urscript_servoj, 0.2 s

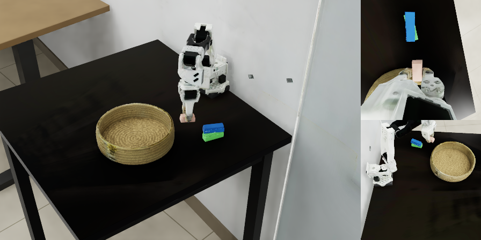R joints -33 17 -20 82 27, 217 148 89, 16 11 -98, 52 84 17, 17. Camera 909 871 854, -53 -58 -61, -74 68 0
servoj([-0.5818, 0.2899, -0.3512, 1.4394, 0.4784])
rq_move(215)

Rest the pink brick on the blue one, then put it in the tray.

servoj([-0.4887, 0.3327, -0.4590, 1.4244, 0.5680])
rq_move(255)
